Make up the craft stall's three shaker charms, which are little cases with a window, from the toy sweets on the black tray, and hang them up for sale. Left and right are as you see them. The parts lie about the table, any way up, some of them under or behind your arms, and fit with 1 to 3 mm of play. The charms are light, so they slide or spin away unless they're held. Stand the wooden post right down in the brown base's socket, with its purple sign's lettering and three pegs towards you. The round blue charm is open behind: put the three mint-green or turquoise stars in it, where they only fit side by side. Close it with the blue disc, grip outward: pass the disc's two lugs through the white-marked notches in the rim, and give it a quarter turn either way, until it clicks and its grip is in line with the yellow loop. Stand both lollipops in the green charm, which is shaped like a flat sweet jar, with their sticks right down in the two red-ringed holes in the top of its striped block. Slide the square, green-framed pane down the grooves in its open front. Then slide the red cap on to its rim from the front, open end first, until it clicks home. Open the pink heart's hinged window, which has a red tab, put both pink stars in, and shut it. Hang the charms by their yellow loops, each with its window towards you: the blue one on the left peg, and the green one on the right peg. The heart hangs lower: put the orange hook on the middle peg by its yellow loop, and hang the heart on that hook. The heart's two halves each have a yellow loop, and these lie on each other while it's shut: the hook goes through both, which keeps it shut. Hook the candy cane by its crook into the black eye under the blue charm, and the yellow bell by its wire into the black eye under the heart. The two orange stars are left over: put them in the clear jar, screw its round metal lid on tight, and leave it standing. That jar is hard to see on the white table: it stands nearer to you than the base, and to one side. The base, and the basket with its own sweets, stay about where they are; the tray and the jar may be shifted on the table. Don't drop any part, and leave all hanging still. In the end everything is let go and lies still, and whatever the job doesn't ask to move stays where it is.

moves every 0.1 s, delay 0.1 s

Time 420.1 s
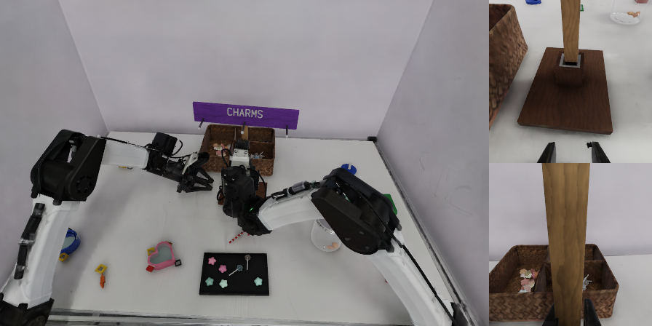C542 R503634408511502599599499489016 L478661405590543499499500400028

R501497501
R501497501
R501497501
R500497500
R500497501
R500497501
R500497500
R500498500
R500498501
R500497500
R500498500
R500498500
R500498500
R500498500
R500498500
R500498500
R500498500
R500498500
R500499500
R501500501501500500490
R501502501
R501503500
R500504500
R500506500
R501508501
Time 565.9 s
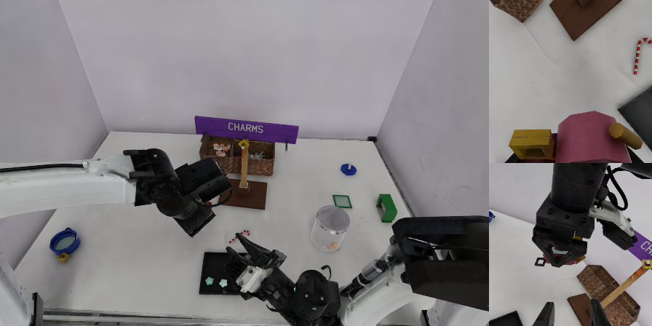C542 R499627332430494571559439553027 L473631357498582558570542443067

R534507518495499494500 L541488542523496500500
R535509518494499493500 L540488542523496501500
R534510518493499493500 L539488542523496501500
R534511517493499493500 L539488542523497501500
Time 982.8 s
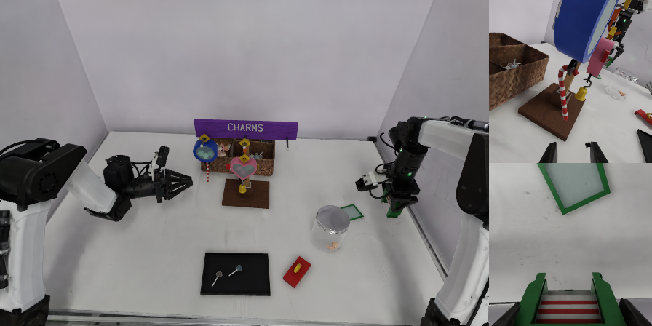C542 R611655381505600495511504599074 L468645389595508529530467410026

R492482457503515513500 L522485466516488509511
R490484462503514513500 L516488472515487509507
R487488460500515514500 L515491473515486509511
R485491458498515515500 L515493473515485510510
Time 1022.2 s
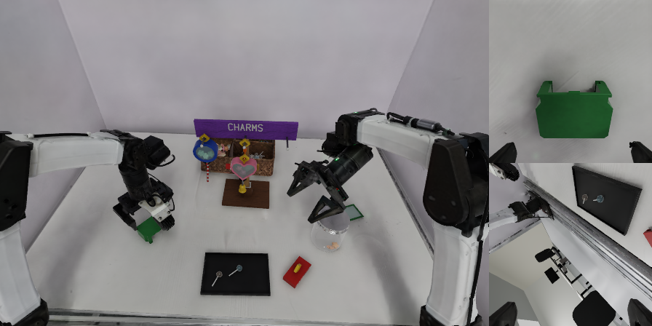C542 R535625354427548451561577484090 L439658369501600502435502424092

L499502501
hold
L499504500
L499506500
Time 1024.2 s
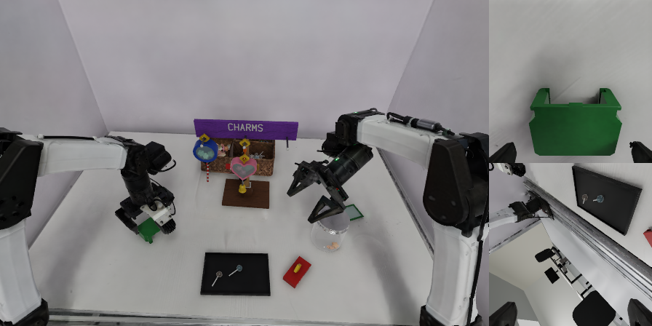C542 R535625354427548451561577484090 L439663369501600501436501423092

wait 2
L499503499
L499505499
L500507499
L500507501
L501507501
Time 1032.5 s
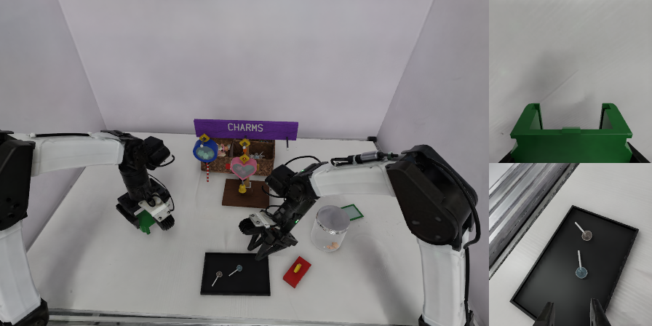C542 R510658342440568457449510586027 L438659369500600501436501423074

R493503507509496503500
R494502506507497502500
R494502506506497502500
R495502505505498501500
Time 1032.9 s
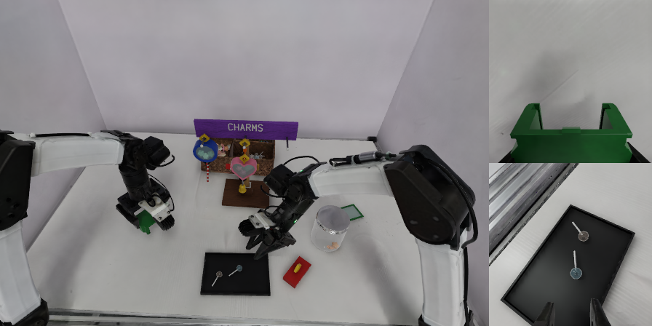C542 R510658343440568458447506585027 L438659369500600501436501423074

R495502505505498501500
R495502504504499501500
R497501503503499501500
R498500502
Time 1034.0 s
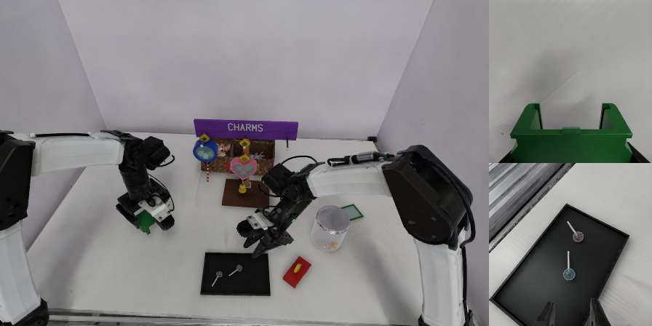C542 R508659344440569460446501584027 L438659369500600501436501423074

R492517491
R492519490498498500500
R494517491
R496516492498500500500
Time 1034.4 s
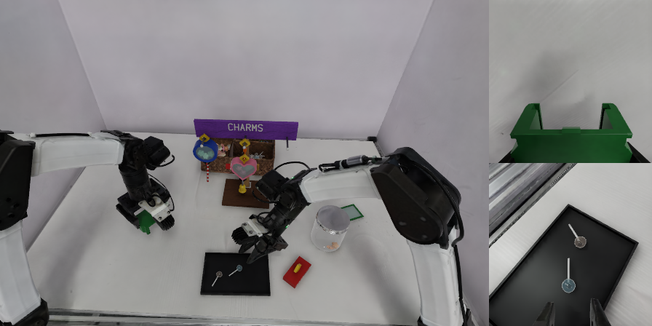C542 R505663342440569458443500582027 L438659369500600501436501423074

R496515491
R497514490497501499500
R498514491496501499500
R501512492496501498500
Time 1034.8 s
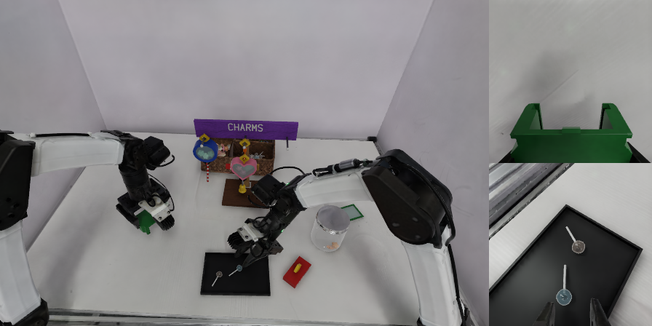C542 R502666341440568458442498581027 L438659369500600501436501423074

R502512492496501498500
R501512492496502498500
R500512491497502498500
R500512491496502498500
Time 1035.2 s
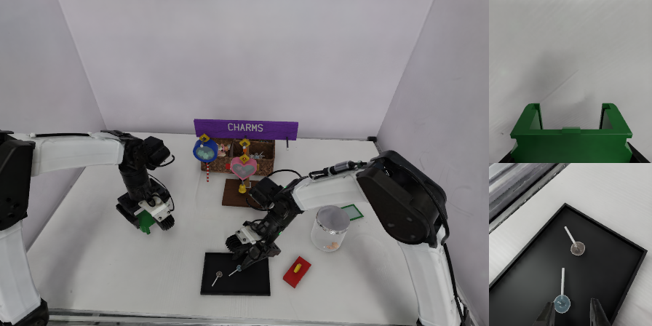C542 R501668341440568458442498581027 L438659369500600501436501423074

R502511491496501498500
R504509494496501498500
R505507494497502498500
R505505494497502498500
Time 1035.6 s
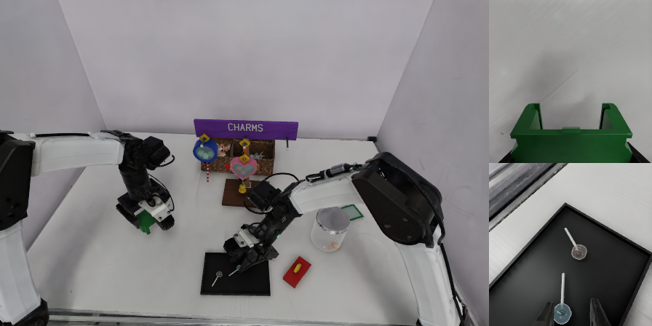C542 R500670340440568458442499581027 L438659369500600501436501423074

R505504494497502498500
R505504494497501498500
R505503495497501498500
R504502495
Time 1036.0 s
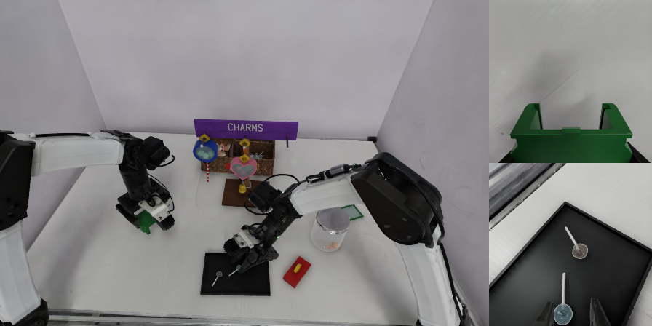C542 R500670339440568458442500582027 L438659369500600501436501423074

R504502496
R504502496
R504502497
R504502498
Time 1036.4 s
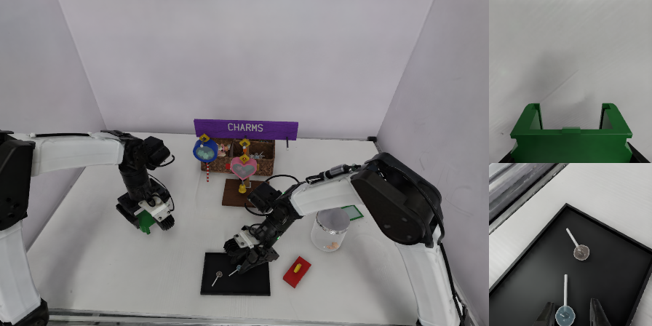C542 R500670339439567457443501582027 L438659369500600501436501423074

R504502498
R503502499
R503502499
R503502500
R502502500
R502502500
R502501500
R502501500
hold
R501501500500500499483
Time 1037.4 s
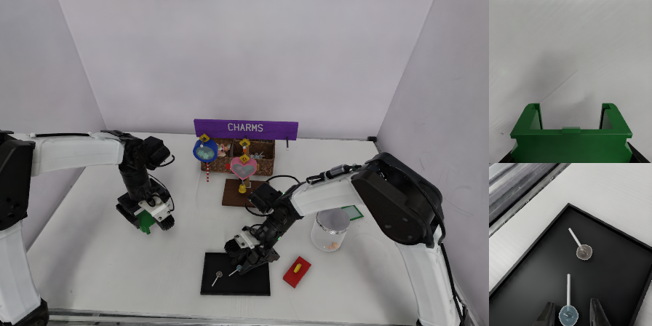C542 R501670338440567457443501582027 L438659369500600501436501423074

R501501500500500499483
R500501500500500500490
hold
hold
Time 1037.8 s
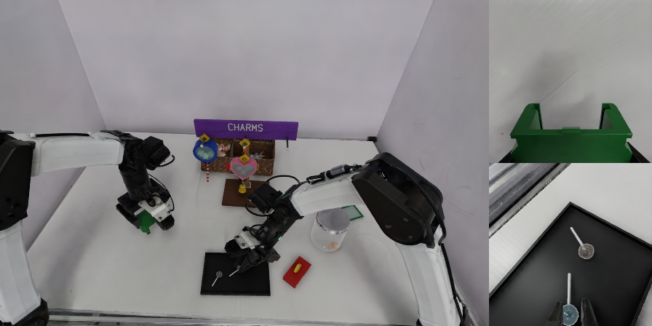C542 R501670338440567457443502582013 L438659369500600501436501423074

hold
R499486501
R499470501
R499471501
R495473503
R488474507503500507500
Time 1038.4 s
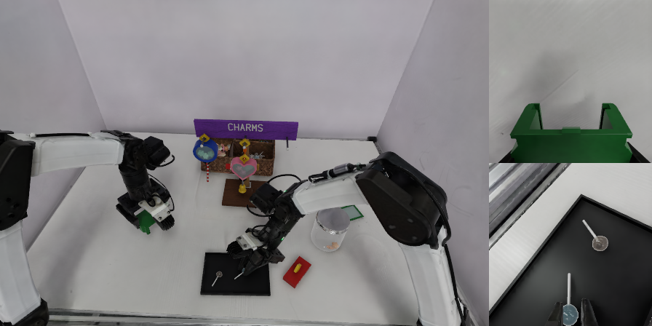C542 R505670336446571455444510582013 L438659369500600501436501423074

R484474509504499509500
R483474510505499510500
R483474511505499510500
R484475510504500510500
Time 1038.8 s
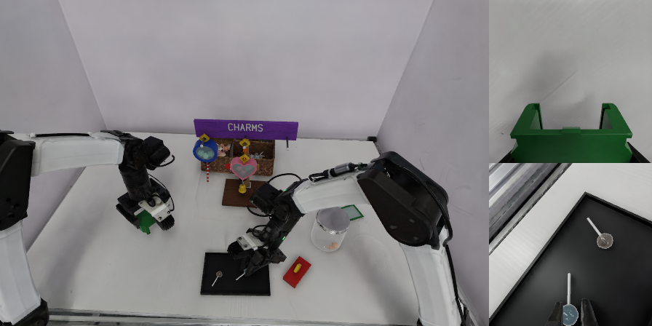C542 R505669336446571455443509582013 L438659369500600501436501423074

R487480508503500509500
R491488504501500506500
R494495501499499504500
R497499499
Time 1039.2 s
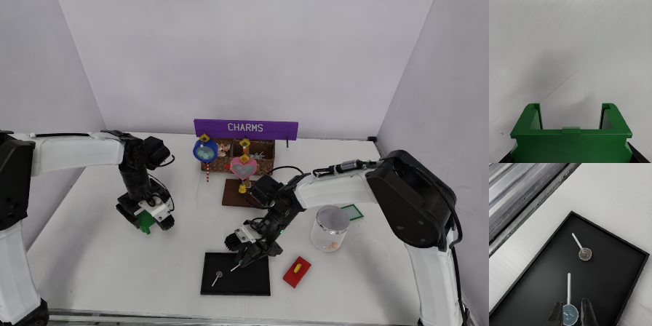C542 R502663339442569458443502582013 L438659369500600501436501423074

R499501499
R501504498
R501505499
R502505499
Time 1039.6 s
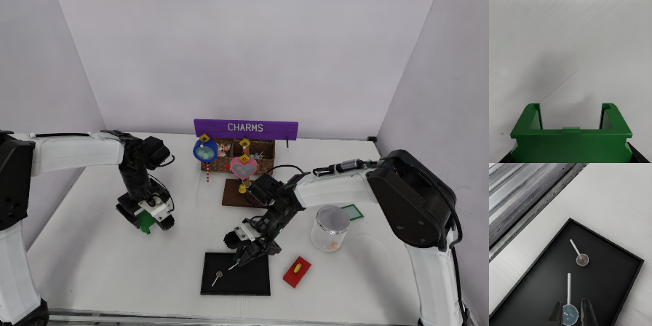C542 R501662338440568457443501582013 L438659369500600501436501423074

R502505500
R502505500
R502505500
R502505499
R501505499
R501504499
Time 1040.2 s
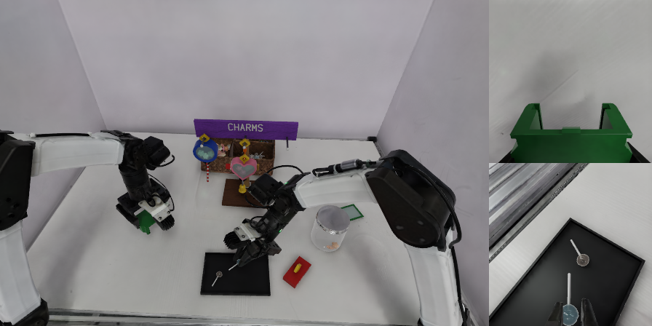C542 R501663338440568457442502582013 L438659369500600501436501423074

R501502500
hold
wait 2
R503497502496507496500
R505494505492513493500
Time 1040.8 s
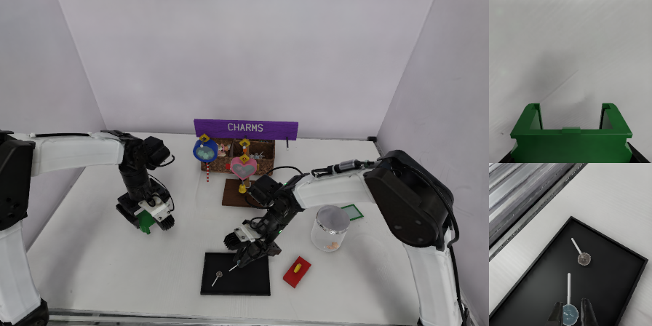C542 R501663338441568456442503582013 L438659369500600501436501423074

R507490506489519490500
R508487506487522488500
R510484507486524487500
R511482507486525487500
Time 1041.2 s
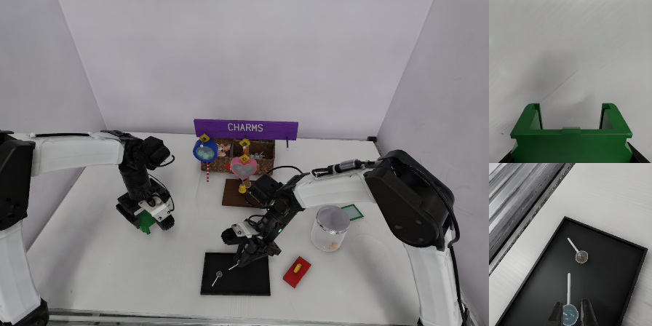C542 R501663339440568457454515587013 L438659369500600501436501423074

R513481507486525486500
R514483506486525486500
R515484505486525486500
R515484505486525486500
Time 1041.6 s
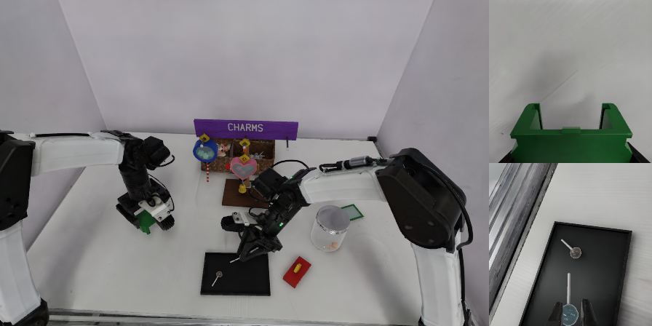C542 R503658341439569460477533592013 L438659369500600501436501423074

R516484505486526486500
R516484506486526486500
R516485506485526486500
R516485507485526486500
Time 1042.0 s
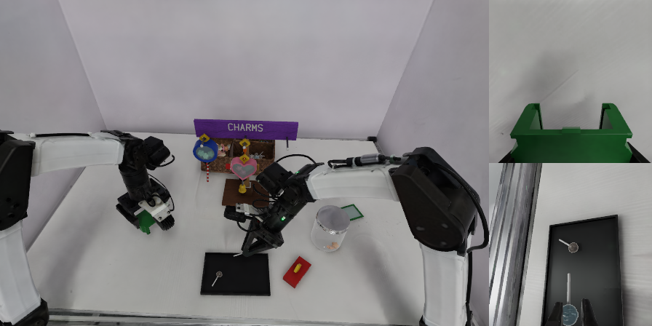C542 R505655342439570463498546589013 L438659369500600501436501423074

R517485507485526486500
R516484508486526487500
R516481509487526488500
R515480509488526488500
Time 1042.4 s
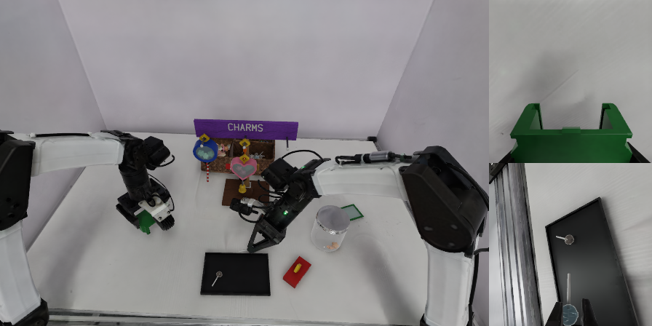C542 R508652343440572464523558578013 L438659369500600501436501423074

R515480510488527489500
R515480510488527489500
R515480512488527489500
R516480512487527489500
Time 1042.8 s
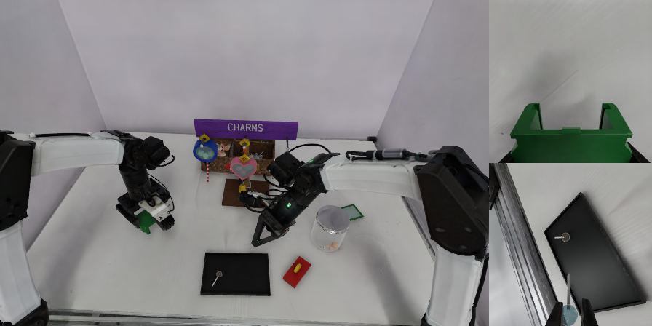C542 R511648345440573468547565560013 L438659369500600501436501423074

R516480512487526489500
R515478514488526490500
R514477514490525491500
R513478512491523492500
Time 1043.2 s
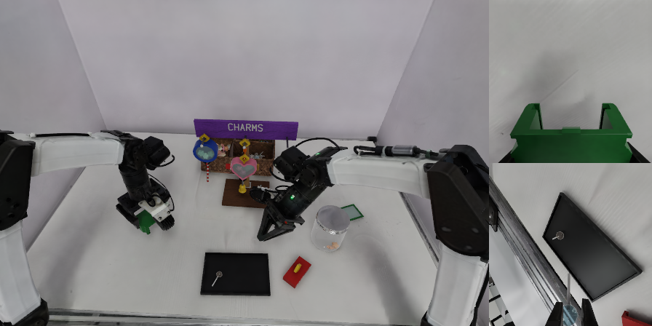C542 R515645347440575470564567538013 L438659369500600501436501423074

R512480511493520492500
R510484509496515494500
R509485509497514495500
R510485509498514495500
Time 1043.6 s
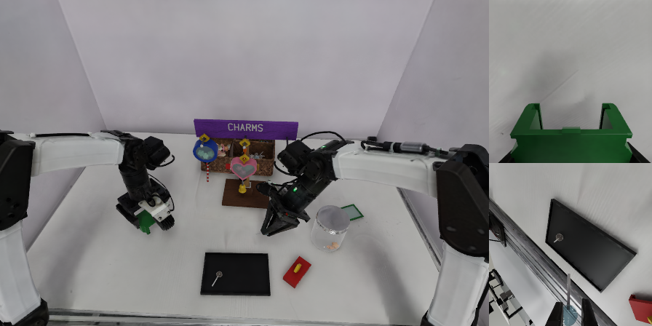C542 R517643349441575471573565522013 L438659369500600501436501423074

R510483510498514495500
R511482511498515495500
R508483510500511497500
R507486508501508498500
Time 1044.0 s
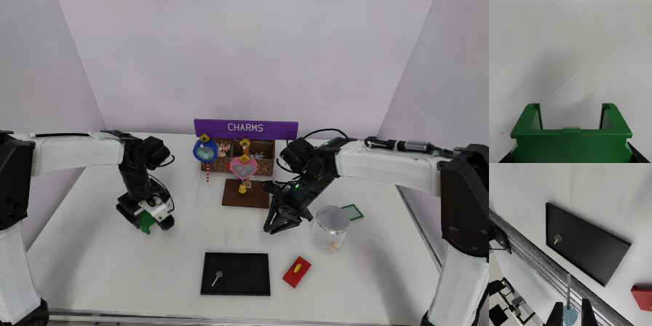C542 R518642350441576473577563511013 L438659369500600501436501423074

R505488507503506498500
R505488506504504499500
R504488507504504499500
R504488507504503499500
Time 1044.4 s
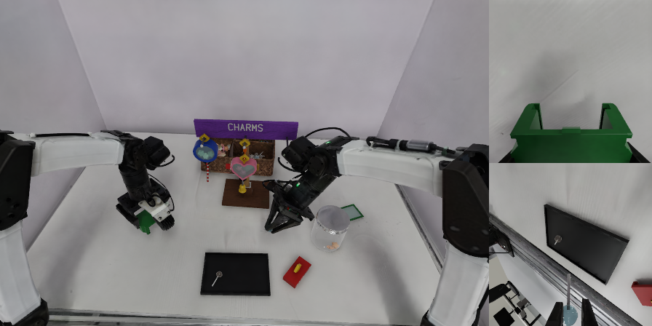C542 R519642350441576473578562508013 L438659369500600501436501423074

R504489506504503499500
R503493504503502499500
R502498502
R501502500
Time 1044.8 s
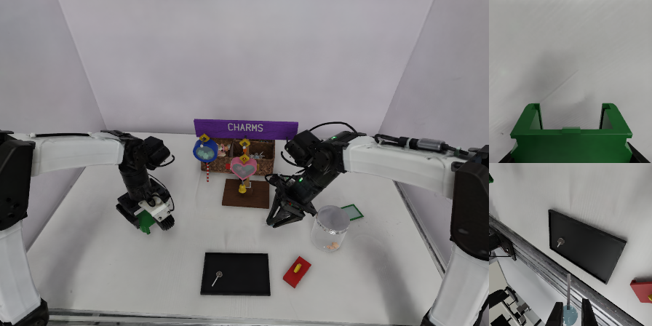C542 R519638352441578478578562509013 L438659369500600501436501423074

R500504500
R499503500
R499503500
R499503500
R499503500
R499503500
R499502500
R499502500
R503499503496506498500
R507495506492513497500
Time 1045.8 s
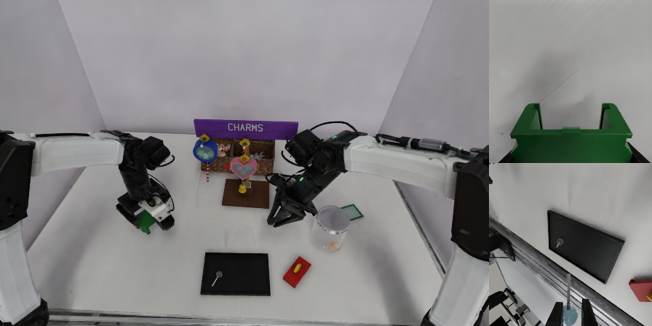C542 R520638352441578478579561508013 L438659369500600501436501423074

R511492509488519495500
R513489510486522494500
R513488509486522493500 L514498495499498494500
R513489507486521493500 L528495490497496488500
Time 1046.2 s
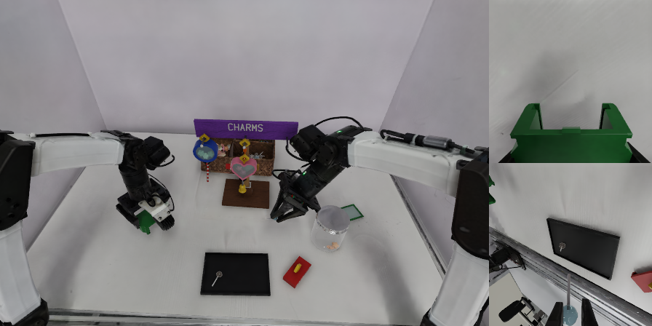C542 R522635355441578481580559490013 L438659369500600501436501423074

R512492504488518494500 L535494487496495486500
R513493504488518494500 L544491485496494482500
R513493504487519494500 L549489485496492479500
R511492505489517495500 L544488488496492480500
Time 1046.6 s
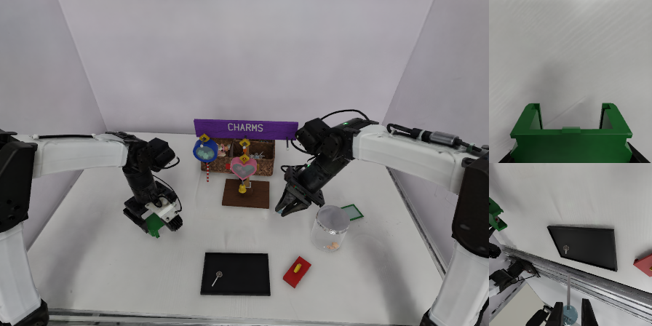C542 R525633357442579482580552470013 L446658366510599497439504421074

R511490506489518495500 L546486488496491479500
R512491506489518494500 L549484488496490477500
R511492504490516495500 L544485489496491479500
R513493505489517495500 L548483490496491477500
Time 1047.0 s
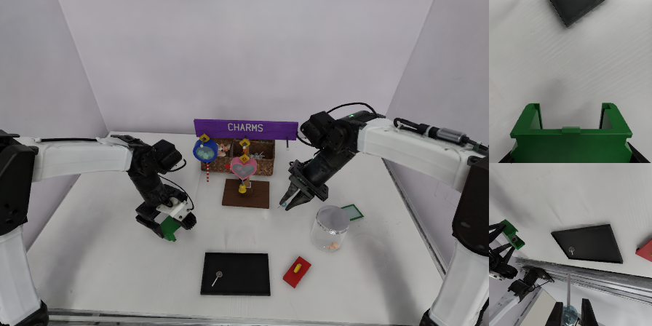C542 R527629360442580485574545451013 L459657361528596493448509415074

R514494505488518494500 L551482492496491476500
R512494505489516495500 L546483494497492478500
R512493506489517495500 L550481494496492477500
R513495505487519494500 L553478496496491475500
